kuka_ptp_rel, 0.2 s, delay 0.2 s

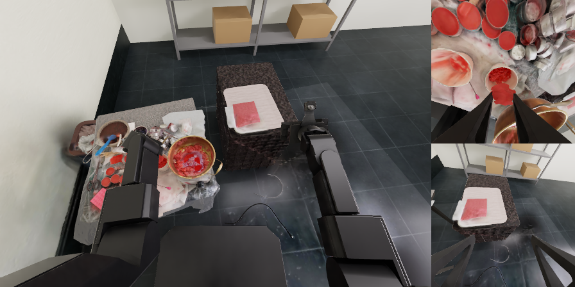R joints -5 10 0 -86 -1 1 34, 603 -280 210, 83 -9 -54, -1 -99 15, 99. L joints 16 0 8 70 22 53 -69, 519 257 93, 15 -11 -98, 88 -44 18, 35. Torso joints 80. Base. Camera 219 24 730, 50 0 -87, 0 -100 0

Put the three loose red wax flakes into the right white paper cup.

L: PTP_REL {A1 0.21, A2 0.08, A3 0.27, A4 -0.73, A5 0.31, A6 -0.40, A7 0.51}
L: GRIP(30.8)
